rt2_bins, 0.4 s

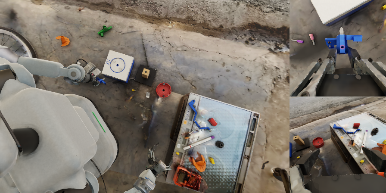R 303 -346 375, 80 19 -57, 23 -97 0, 101. L 170 240 153, 11 -3 -99, 22 -97 6, 26. Camera 319 -126 1253, 6 9 -99, 83 -56 0

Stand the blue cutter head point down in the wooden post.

0 128 128 128 128 128 128 0 165 107 158 85 158 205 255
